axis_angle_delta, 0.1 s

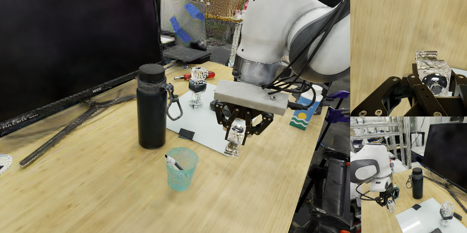R 420 105 90, 2 0 -100, 98 19 2, 38. Camera 306 589 454, 44 -71 -55, -83 -56 5

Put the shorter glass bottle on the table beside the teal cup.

position: 1.7 3.4 -1.0; rotation: 0.03 0.28 -0.96 5.5; gripper: 0.0
